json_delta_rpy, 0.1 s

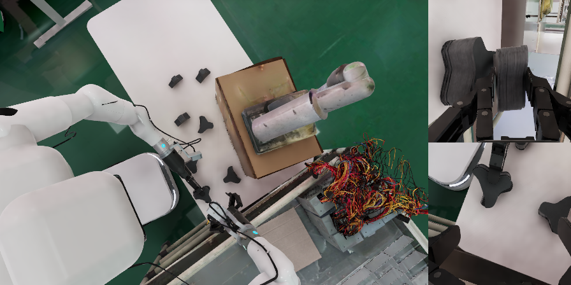R 345 -188 214, -21 37 -91, 87 50 0, 97. L 287 -129 79, 25 -90 -35, 9 -34 94, 30. Camera 390 -27 1220, 3 7 -100, 92 -40 0

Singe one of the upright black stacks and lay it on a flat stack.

{"left": {"position": {"x": 0.5, "y": 0.2, "z": 0.3}, "rotation": {"roll": -0.3, "pitch": -0.3, "yaw": 0.2}, "grip": 0.45}}
